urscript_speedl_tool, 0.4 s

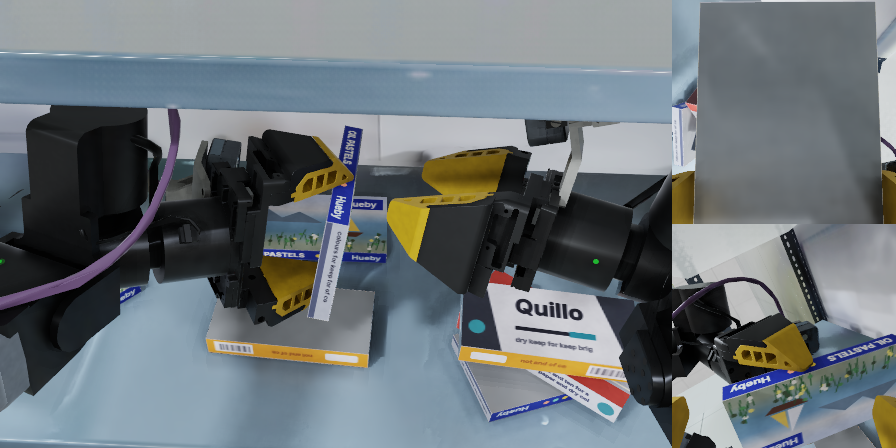R 61 330 354, -92 -4 39, 34 40 85, 92. L -8 388 378, 89 24 38, 17 -96 21, 84. Camera 558, 0 72 70, 100 0 0

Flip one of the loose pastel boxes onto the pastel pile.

speedl(in_tool([-0.007, 0.010, 0.012, 0.05, -0.01, 0.26]), a=5) # right
rq_move(0) # right
speedl(in_tool([-0.008, 0.004, -0.001, -0.07, 0.09, 0.07]), a=5) # left
rq_move(136) # left
